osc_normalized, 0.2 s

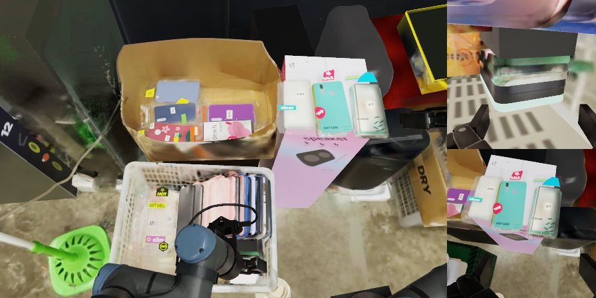R 370 -378 1185, 51 -1 -86, -1 -100 0, 88. L 176 -10 791, -17 -35 -92, -13 -92 37, 87. Camera 110 58 1762, 40 -7 -91, -17 -98 0

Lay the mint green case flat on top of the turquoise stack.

[0.000, 0.000, 0.000, 0.000, 0.000, 0.000, -1.00, -0.009, -0.019, -0.047, 0.000, 0.000, 0.000, -1.00]
